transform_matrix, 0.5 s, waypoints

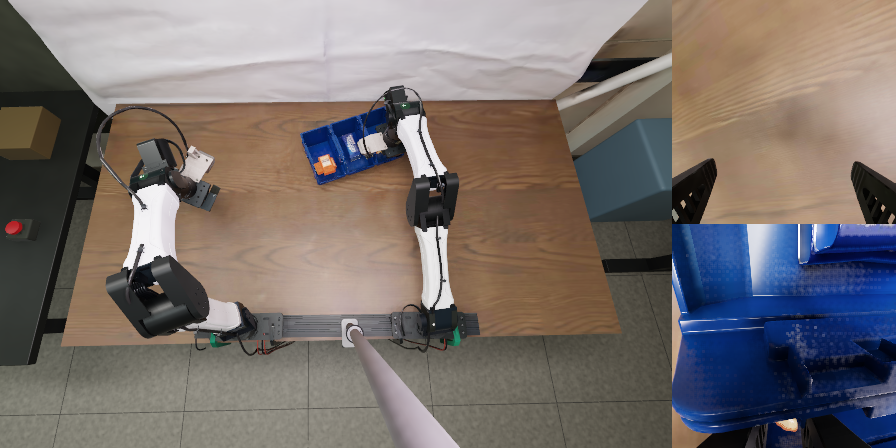R 548 -162 39, 18 9 -98, 92 34 20, 20. L 364 385 152, 38 15 -91, -35 -89 -29, 93. Camera 24 -4 913, 29 1 -96, -1 -100 -1
right matrix: -0.353 0.917 0.185 0.548 0.935 0.343 0.088 -0.162 0.017 0.204 -0.979 0.039; gripper: 0.020
left matrix: 0.857 -0.346 0.382 0.364 -0.426 -0.893 0.146 0.385 0.291 -0.288 -0.913 0.152; gripper: 0.093

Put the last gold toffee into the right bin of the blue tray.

right matrix: -0.354 0.913 0.203 0.551 0.935 0.343 0.088 -0.161 0.010 0.221 -0.975 0.049; gripper: 0.033
left matrix: 0.857 -0.346 0.382 0.364 -0.426 -0.893 0.146 0.385 0.290 -0.287 -0.913 0.152; gripper: 0.094
